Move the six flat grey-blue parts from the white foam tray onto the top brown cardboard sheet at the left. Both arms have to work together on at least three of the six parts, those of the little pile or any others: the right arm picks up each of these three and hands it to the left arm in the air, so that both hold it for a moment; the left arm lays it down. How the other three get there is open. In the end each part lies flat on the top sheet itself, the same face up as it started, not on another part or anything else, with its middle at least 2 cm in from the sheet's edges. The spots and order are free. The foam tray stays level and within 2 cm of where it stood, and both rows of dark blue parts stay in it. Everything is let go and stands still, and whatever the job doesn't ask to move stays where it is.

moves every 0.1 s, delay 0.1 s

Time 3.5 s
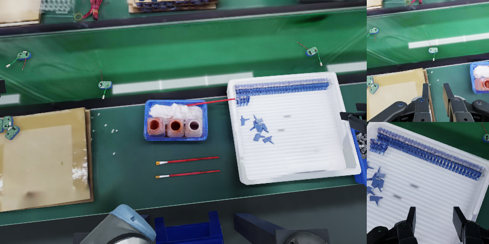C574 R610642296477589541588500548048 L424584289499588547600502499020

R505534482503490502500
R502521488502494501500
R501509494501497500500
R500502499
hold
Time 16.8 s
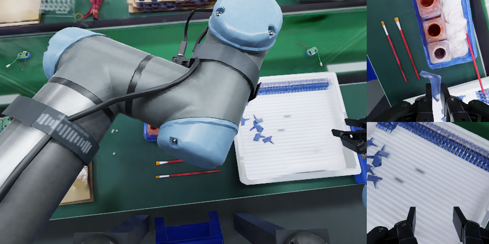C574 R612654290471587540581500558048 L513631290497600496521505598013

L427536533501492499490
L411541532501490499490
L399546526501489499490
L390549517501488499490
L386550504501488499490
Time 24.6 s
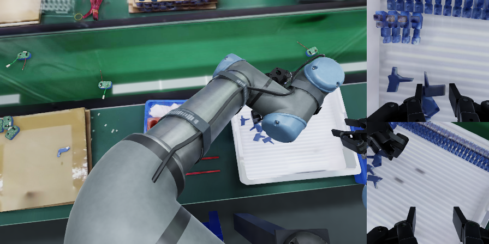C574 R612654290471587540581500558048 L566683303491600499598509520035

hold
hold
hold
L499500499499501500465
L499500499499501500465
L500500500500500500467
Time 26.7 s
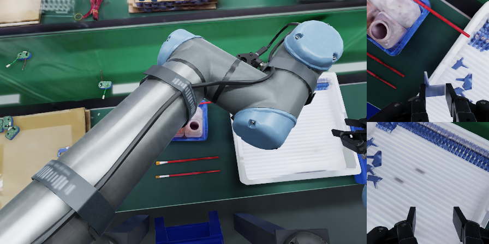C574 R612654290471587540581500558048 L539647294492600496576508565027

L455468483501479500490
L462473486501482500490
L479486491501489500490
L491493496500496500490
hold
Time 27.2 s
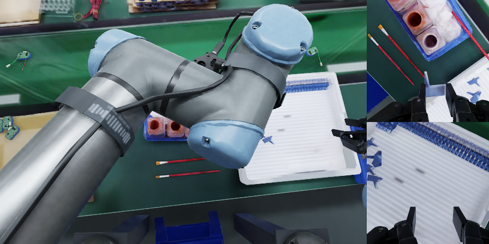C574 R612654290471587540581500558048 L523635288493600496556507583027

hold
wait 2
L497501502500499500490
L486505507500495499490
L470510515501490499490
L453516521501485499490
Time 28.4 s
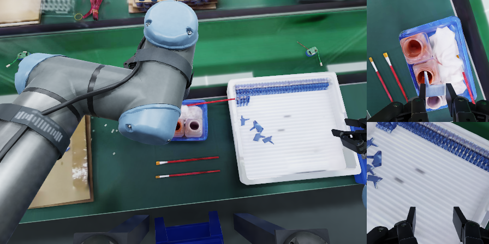C574 R612654290471587540581500558048 L489646300496600495523505597027

L397534497501467500490
L397536486502466500490
L401536476502466500490
L407535467502466500490
L417534460501466500490
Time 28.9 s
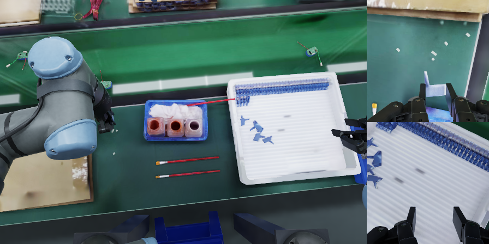C574 R612654290471587540581500558048 L443662296499600497472503596027

L427533455501467500490
L439531452502469500490
L450528452502472500490
L460525455502474500490
L469521461501478500490
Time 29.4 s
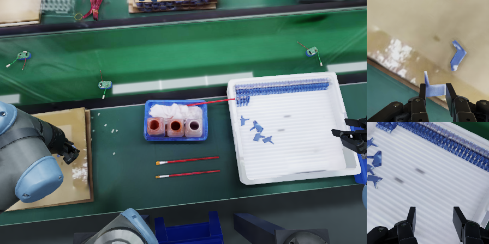C574 R612654290471587540581500558048 L413676276500600499430501571027

L478517467501482500490
L486512476500487500490
L492508485500491500490
L497504493500496500490
L499501497
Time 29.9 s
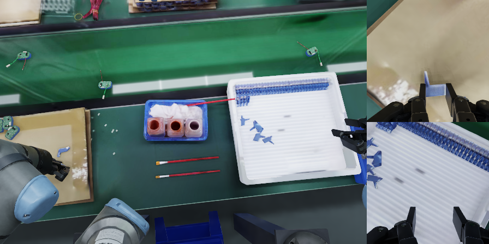C574 R612654290471587540581500558048 L405682264500600500415500553027

hold
hold
hold
hold
L500500500500500500517
L500500500500500500517
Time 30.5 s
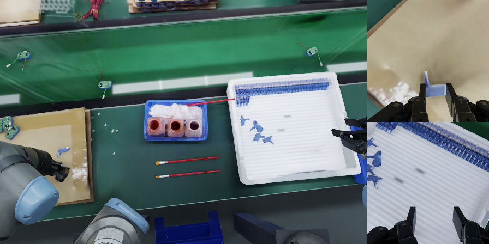C574 R612654290471587540581500558048 L405682264500600500415500553027

L500500500500500500517
L500500500500500500510
L502493500
L503485501
L511474504500505501500
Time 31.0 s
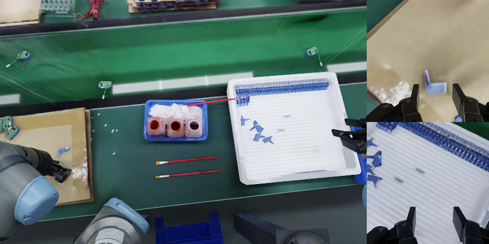C574 R612654290471587540581500558048 L405681264501600500415501553044

L517468506500510500500
L528464508500518500500
L533464509500521500500
L539466511500523501500
L540467511500523501500
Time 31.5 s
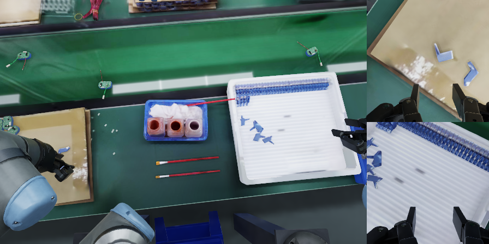C574 R612654290471587540581500558048 L416667267500600500429500570044

L536473510500521500500
L531478509500519500500
L517489505500511500500
L507495502500505500500
hold
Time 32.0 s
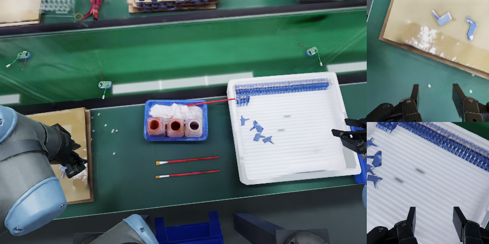C574 R612654290471587540581500558048 L429657270500600500450500587044

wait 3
L502499503
L507495511
L514489523500502500500
L524485536500504500500
L536482546500506500500
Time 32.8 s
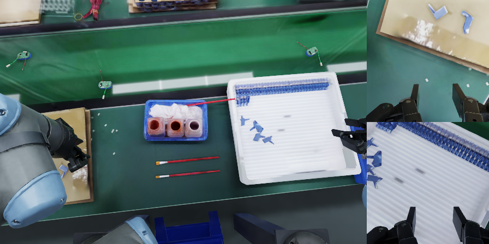C574 R612654290471587540581500558048 L432654275500600500451500587044

L551482554500506500500
L566483558501507500500
L583487559500508500500
L599491556500508500500
L614496549500508500500
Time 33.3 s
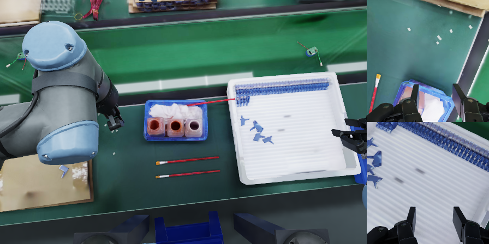C574 R612654290471587540581500558048 L460647299500600500461500592044

L624502536500508500500
L631507523500508500500
L632512508500508500500
L627515495500507500500
L615517485500506500500
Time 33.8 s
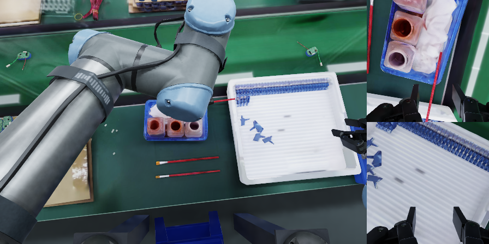C574 R612654290471587540581500558048 L517649311500600500473500596044

L597516480500505500500
L573513480500504500500
L545508485
L520504493
L505502498
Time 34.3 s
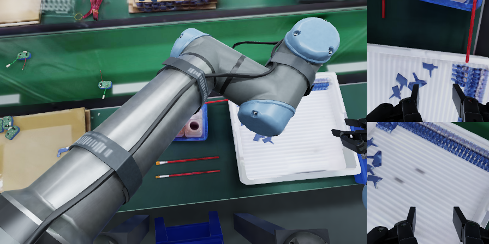C574 R612654290471587540581500558048 L552655304500600500480500598044

hold
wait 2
L501518502
L502556503
L500591500
L498585497
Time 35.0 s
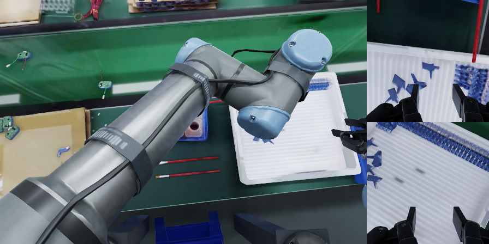C574 R612654290471587540581500558048 L553666304500600500480500598044

L498546497
L499513499
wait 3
L500502499
L499502499
L499503499
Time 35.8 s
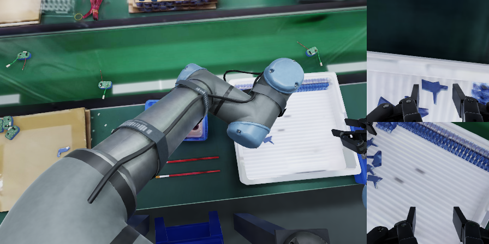C574 R612654290471587540581500558048 L552683304500600500480500598044

L499503500
L500503500
L500503500
L500503500
L500503500
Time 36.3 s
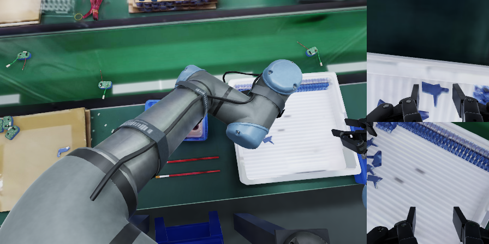C574 R612654290471587540581500558048 L552684304500600500479500598044

hold
hold
hold
hold
L500500500500501500460
L500500500500501500460
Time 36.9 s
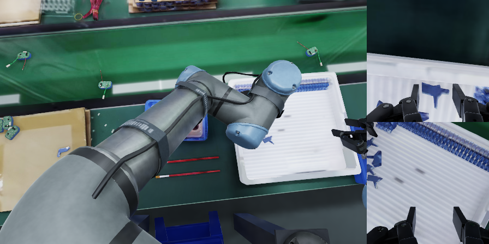C574 R612654290471587540581500558048 L552684304500600500480500598043

L500500500500500500460
L500500500500499500466
L500500500500500500466
L500500500500501500466
L498491499
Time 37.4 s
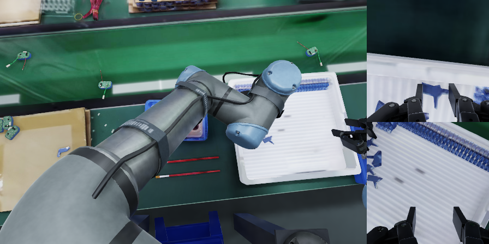C574 R612654290471587540581500558048 L552684304500600500480500598034

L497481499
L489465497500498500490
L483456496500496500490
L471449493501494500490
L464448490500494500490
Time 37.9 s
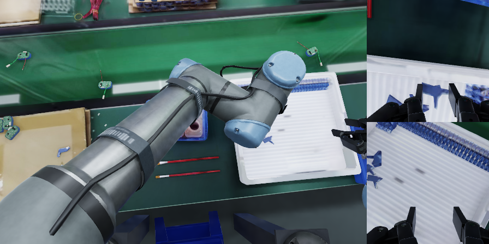C574 R612654290471587540581500558048 L548673302500600500478500597031

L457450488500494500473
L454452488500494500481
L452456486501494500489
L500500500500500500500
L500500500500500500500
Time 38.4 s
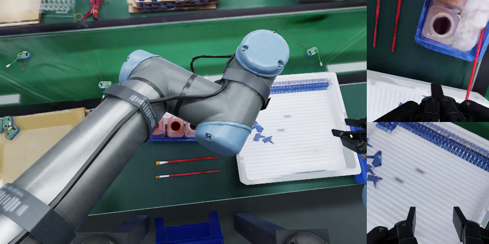C574 R612654290471587540581500558048 L529653297500600500469500595000

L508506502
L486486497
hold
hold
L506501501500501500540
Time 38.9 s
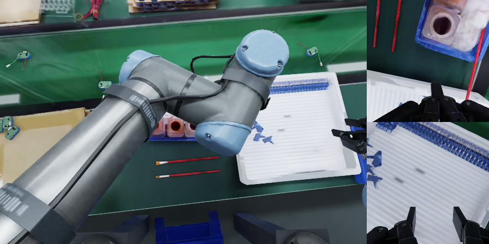C574 R612654290471587540581500558048 L530654297500600499469500595000

L511503503500503500540
L516505504500504500539
L516505504501504500526
L516505504501503500515
L514503504500503500500
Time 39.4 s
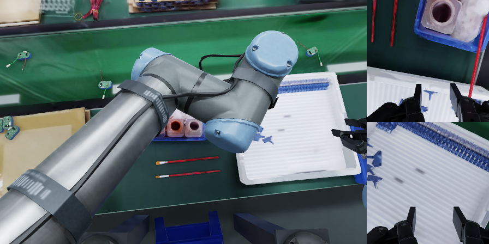C574 R612654290471587540581500558048 L535656298500600500473500596039

L513505504500503500500
L513507503500503500500
L514510503501503500500
L513509504500503500500
L512508503
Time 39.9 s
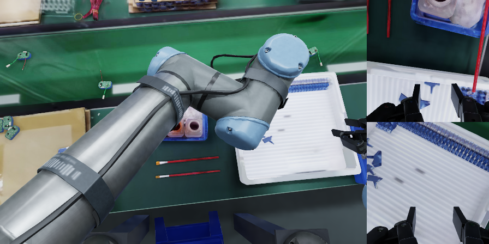C574 R612654290471587540581500558048 L541659300500600500477500597041

L511507503500503500500
L511506502
L508504502
L506504502500501500500
L505505502
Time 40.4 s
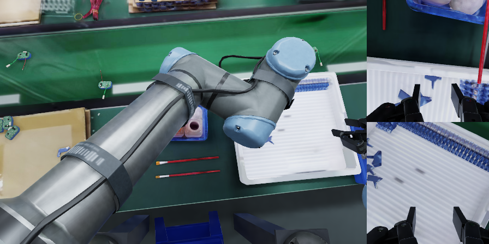C574 R612654290471587540581500558048 L546662301500600499481500598041

L506506502500502500500
L506505502
L506504502
L506503502501501500500
L505503501
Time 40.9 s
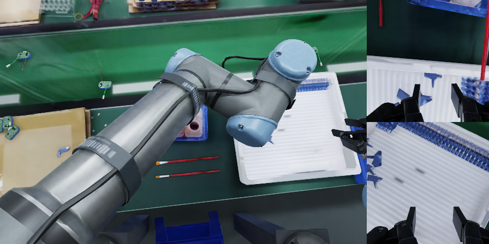C574 R612654290471587540581500558048 L548665301499600499482501598041

L504503501
L503503501
L503503501500501500500
L503502501
L503501501
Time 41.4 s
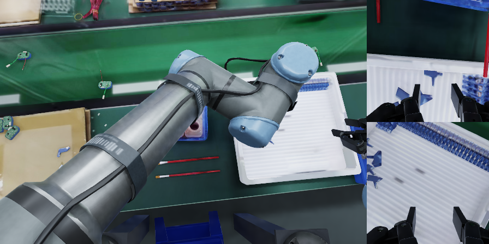C574 R612654290471587540581500558048 L549666301499600500483500599041

L503501501
L503501502
L503501501
L503501501500501499500
L503501501
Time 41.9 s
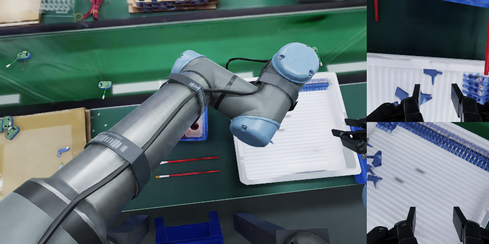C574 R612654290471587540581500558048 L550667302499600500484500599041

L503502501
L502502501
L502501501
L503501501
L503501501500501500500
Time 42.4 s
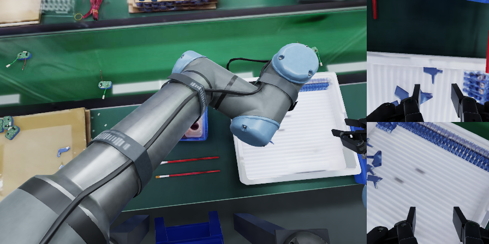C574 R612654290471587540581500558048 L551668302500600500485500599041

L502501501
hold
hold
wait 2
L501514500
L501541500
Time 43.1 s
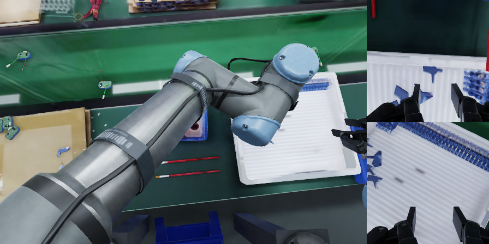C574 R612654290471587540581500558048 L552669302500600500486500599041

L500553499
L499536499
L500512499
hold
hold
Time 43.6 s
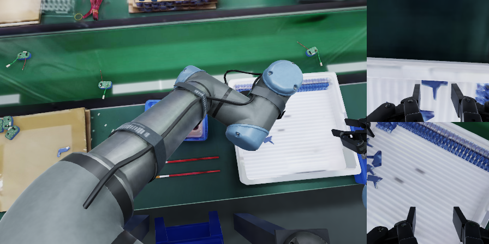C574 R612654290471587540581500558048 L552682302500600500486500599041

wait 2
L499501500
L499502500
L498502499
L498502500
L498502500
L498502501
L498503500
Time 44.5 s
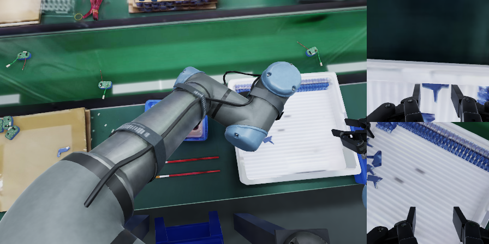C574 R612654290471587540581500558048 L551683302500600500486500599041

L498503500
L499502500
hold
hold
L499501500
hold
hold
L500501500
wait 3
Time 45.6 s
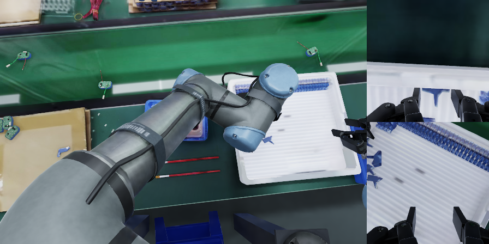C574 R612654290471587540581500558048 L551684302500600500486500599041

L500501500
hold
hold
hold
hold
hold
hold
L500500500
L500499500
L500498500
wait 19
L500500500500500500460
L500500500500500500460
L500500500500500500462
L500500500500500500466
L500500500500500500466
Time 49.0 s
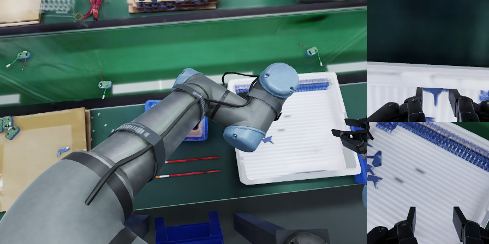C574 R612654290471587540581500558048 L551684302500600500486500599034

L500500500500500500466
L499491500
L498482500
L491468498500499500490
L485461496500497500490
L474454492500495500490
L467454489500494501490
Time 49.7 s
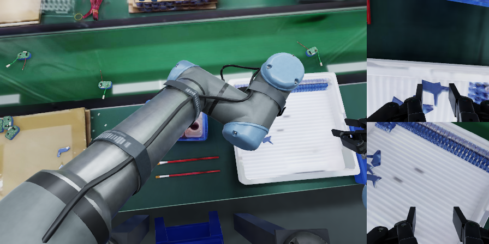C574 R612654290471587540581500558048 L547672301500600500484500599034

L460456487500493501490
L458458488500493500490
L455461487500493500490
L455462486500494500490
L453464485500494500490
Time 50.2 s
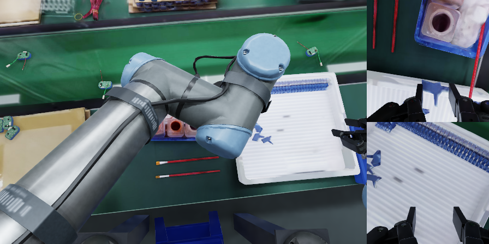C574 R612654290471587540581500558048 L529652296500600500473500596034

L452465486500494500490
L451466485499493500490
L451467485499493501490
L457472487499494500490
L464478489500495500490
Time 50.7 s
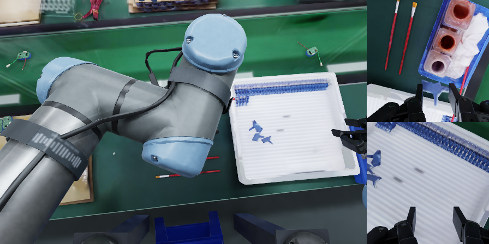C574 R612654290471587540581500558048 L508636290500600500464500593034

L480489493
L491496496
L499502499
L499502499
hold
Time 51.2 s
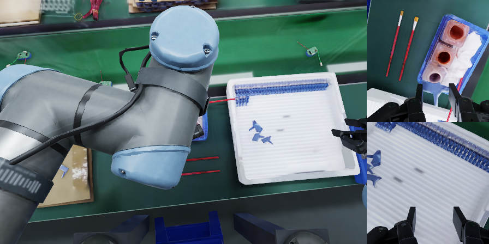C574 R612654290471587540581500558048 L501632288500600500460500592034

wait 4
L496503504500498500490
L483511514500492500490
L462522527500483500490
L440534537500473500490
L420543541500466500490
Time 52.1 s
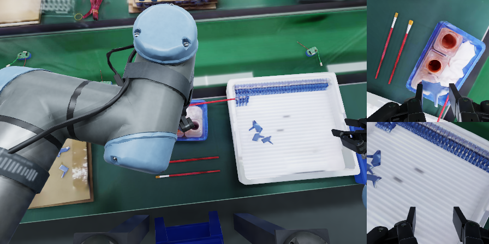C574 R612654290471587540581500558048 L492637294500600500449500586034

L403550539500460500490
L389554530500457500490
L382556517500454500490
L381556503500454500490
L386553489500455500490
